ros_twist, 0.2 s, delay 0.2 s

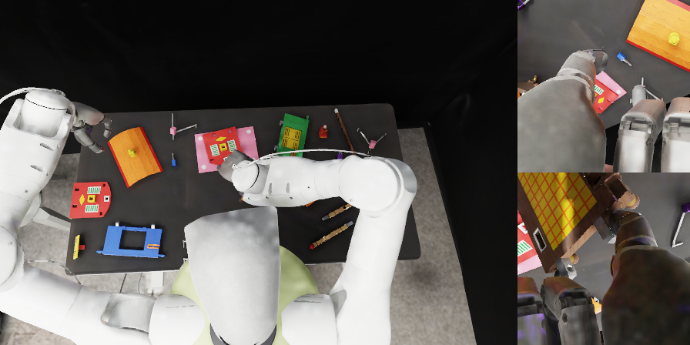R 400 24 182, 8 -13 -99, -85 -53 0, 67, tips -49 -54 204, -48 -134 202, -20 -74 103, 1 -77 96, 20 -84 87. L 477 389 320, -28 4 -96, 96 1 -28, 41, tips -47 69 201, -46 120 202, -20 74 102, 0 76 96, 18 82 86. Camera 58 -20 1217, 33 -2 -94, -3 -100 1

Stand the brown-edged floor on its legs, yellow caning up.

right_twist: {linear: {x: -0.029, y: 0.045, z: -0.032}, angular: {x: 0.14, y: 0.06, z: 0.00}}
right_gripper: {position: 0.060}
right_thumb: {thumb_x: 0.000, thumb_y: 0.000, thumb_z: 0.000}
right_index: {index_x: 0.000, index_y: 0.000, index_z: 0.000}
right_middle: {middle_x: 0.000, middle_y: 0.000, middle_z: 0.000}
right_ring: {ring_x: 0.000, ring_y: 0.000, ring_z: 0.000}
right_little: {little_x: 0.000, little_y: 0.000, little_z: 0.000}
left_twist: {linear: {x: 0.000, y: 0.000, z: 0.000}, angular: {x: 0.00, y: 0.00, z: 0.00}}
left_gripper: {position: 0.040}
left_thumb: {thumb_x: 0.000, thumb_y: 0.000, thumb_z: 0.000}
left_index: {index_x: 0.000, index_y: 0.000, index_z: 0.000}
left_middle: {middle_x: 0.000, middle_y: 0.000, middle_z: 0.000}
left_ring: {ring_x: 0.000, ring_y: 0.000, ring_z: 0.000}
left_little: {little_x: 0.000, little_y: 0.000, little_z: 0.000}
